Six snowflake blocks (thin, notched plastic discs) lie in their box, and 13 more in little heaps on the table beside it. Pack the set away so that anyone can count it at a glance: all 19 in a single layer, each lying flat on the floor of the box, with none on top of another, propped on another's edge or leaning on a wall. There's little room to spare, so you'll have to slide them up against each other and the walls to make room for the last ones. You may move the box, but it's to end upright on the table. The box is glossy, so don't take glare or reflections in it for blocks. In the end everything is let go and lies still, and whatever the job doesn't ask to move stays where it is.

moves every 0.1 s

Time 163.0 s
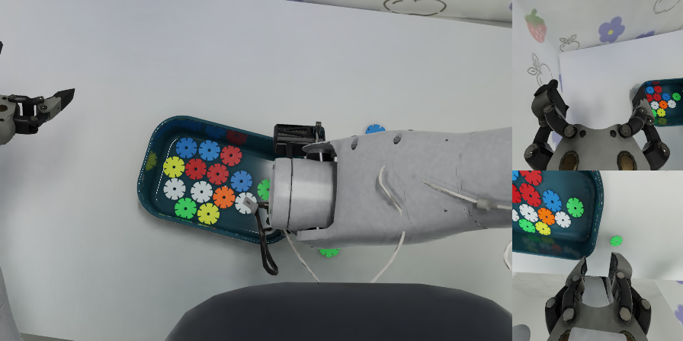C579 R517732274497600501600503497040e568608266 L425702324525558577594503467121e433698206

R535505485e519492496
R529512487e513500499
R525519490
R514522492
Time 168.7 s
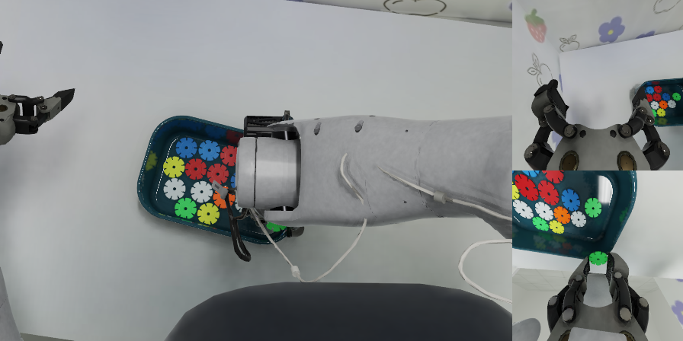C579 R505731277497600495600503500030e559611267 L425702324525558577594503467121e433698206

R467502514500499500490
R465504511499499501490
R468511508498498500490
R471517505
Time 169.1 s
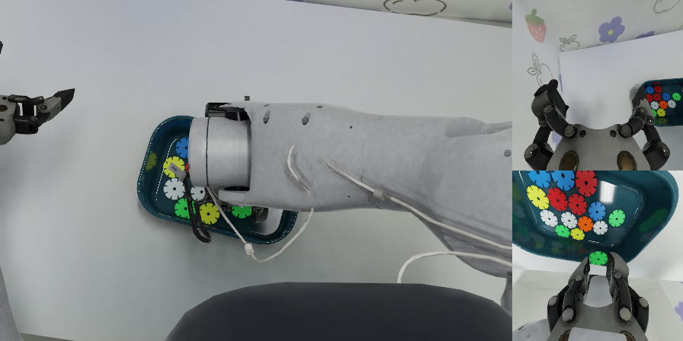C579 R493734282497600493600504502030e549617267 L425702324525558577594503467121e433698206

R482524500499499500490
R491527496
R498525495499499500490
R500521495e502522503
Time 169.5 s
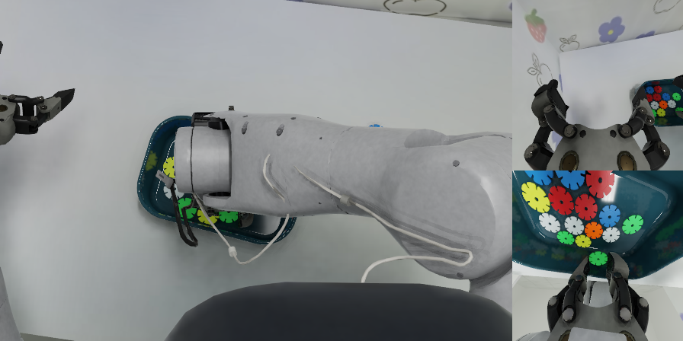C579 R489743281497600492600504504030e544625267 L425702324525558577594503467121e433698206

R501517497499499500490e504520503
R499514496
R499511498
R501510499
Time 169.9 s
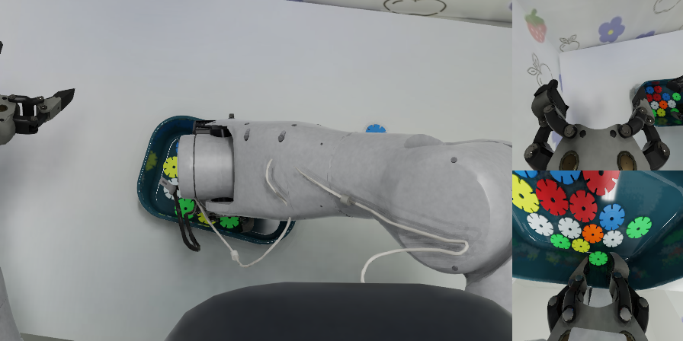C579 R489748279496599491600504504030e545631267 L425702324525558577594503467121e433698206

R501508500
R500507500
R500507500
R501508500e502511500
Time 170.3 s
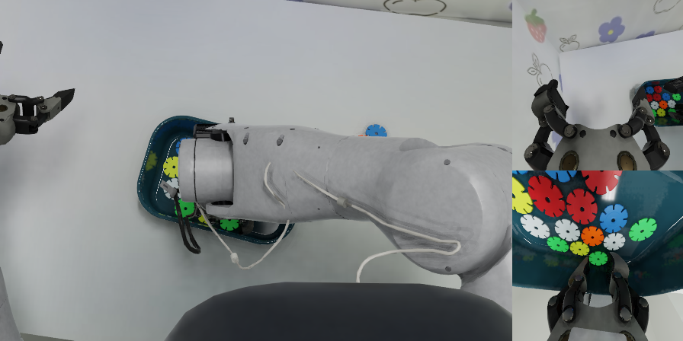C579 R489751279496600491600504505030e545633267 L425702324525558577594503467121e433698206

R501507501e503511501
R499506500
R499503500
hold
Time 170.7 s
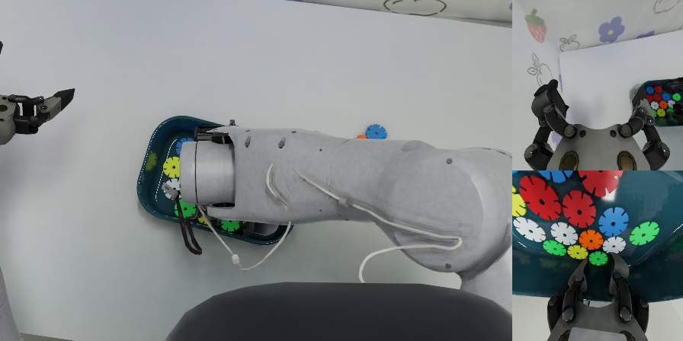C579 R489753279496600491600504504030e545636267 L425702324525558577594503467121e433698206

hold
hold
R500500501499500500514
hold
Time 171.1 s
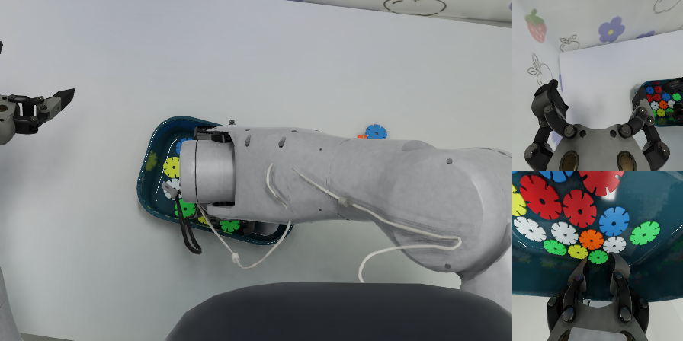C579 R489753279496599490600504504036e545636267 L425702324525558577594503467121e433698206

hold
R501500501500500499492
R501494501501500499491
R500489502501501500494
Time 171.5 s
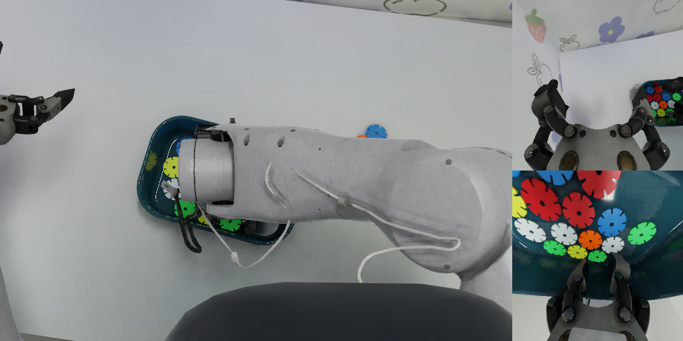C579 R489752279497600491600504504034e546634267 L425702324525558577594503467121e433698206

R499473505501503501506
R500460510502505500507
R506455516504506501500
R513458519505507501500
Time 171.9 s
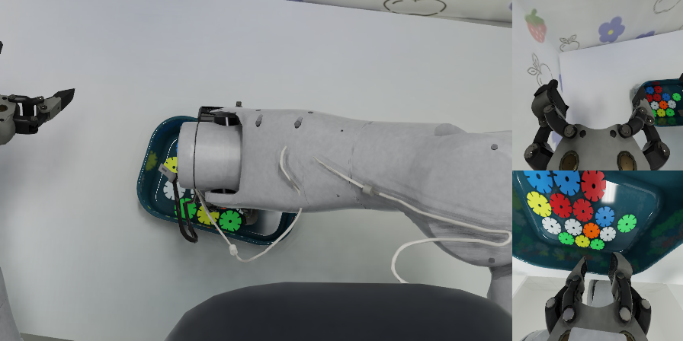C579 R491738283496600494600504497040e551625268 L425702324525558577594503467121e433698206

R524472518504507501500
R528483517503506501500
R533493514502506501500e520479499
R534497515502506501500e516480498
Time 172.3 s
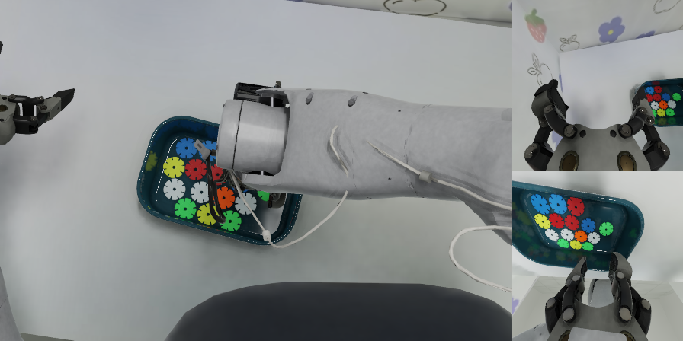C579 R501732289493600499599506488040e561617268 L425702324525558577594503467121e433698206

R538499516503505499500
R536499515502505500500
R535500513502505500500
R535500514502506500500e518489497
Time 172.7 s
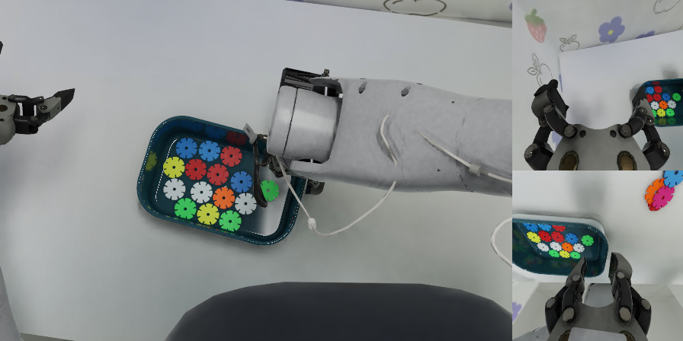C579 R515732294493600502598507482040e569613268 L425702324525558577594503467121e433698206

R534499513502506500500e518489496
R535498514502505500500
R534501514502505501500
R535503513502506501500
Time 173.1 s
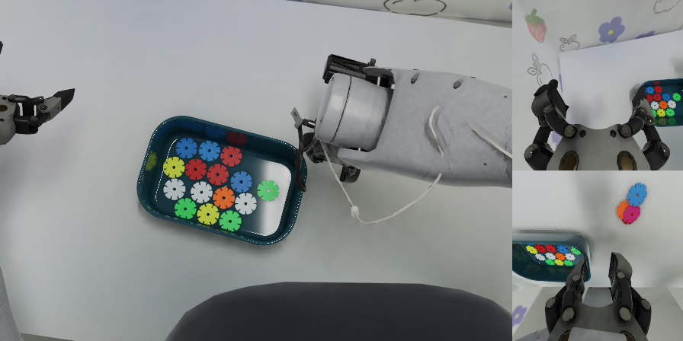C579 R528732299492600506596509475040e577611266 L425702324525558577594503467121e433698206

R534508513502506501500
R532511513502506501500
R527516511502505500500
R523519509502505500500
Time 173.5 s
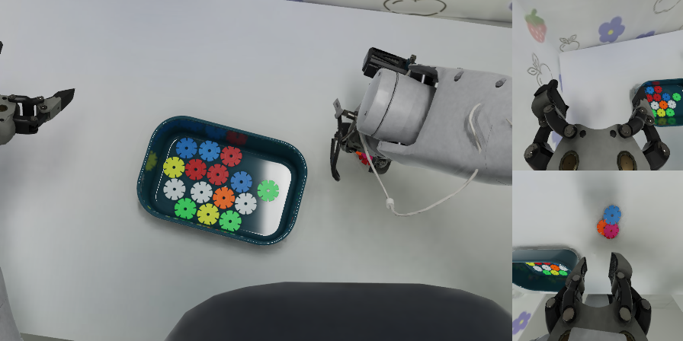C579 R539737304492599510594511469040e583613266 L425702324525558577594503467121e433698206

R517519506501504501500
R514517505501504500500
R510514505
R508513503500502500500e508514501
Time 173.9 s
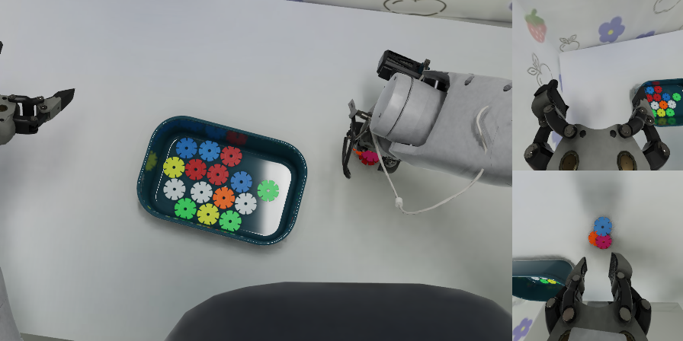C579 R544743306492599511593511465040e585617266 L425702324525558577594503467121e433698206

R507511503e509512500
R504509502500502501500
R502506502
R502506502
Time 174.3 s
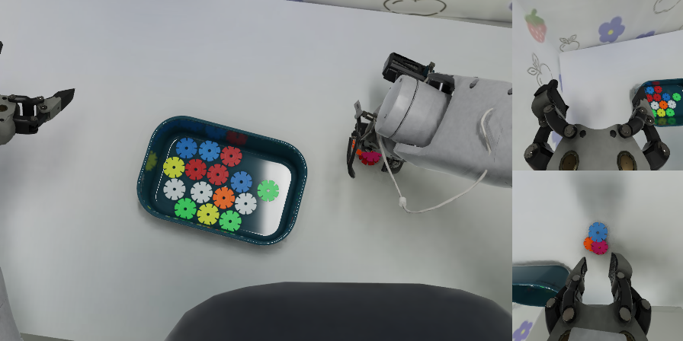C579 R546746306492599512592512464040e587621266 L425702324525558577594503467121e433698206

R501504502
R502504501501501500500
R502505501
R502506500
